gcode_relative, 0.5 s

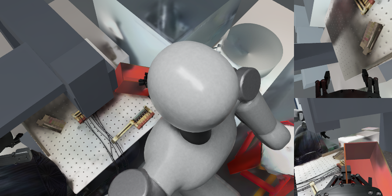R 303 -131 175, 62 78 8, 78 -62 -7, 3. L 533 318 165, 40 -76 -52, -43 35 -83, 70. Camera -60 256 1085, 29 -34 -89, -76 -65 0

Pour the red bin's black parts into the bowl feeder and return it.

T1 G91 G1 X-61.7 Y-182.5 Z12.5 A-11.2 B-5.7 C-22.8 S0.0
T2 G91 G1 X0.0 Y0.0 Z0.0 A0.0 B0.0 C0.0 S70.1
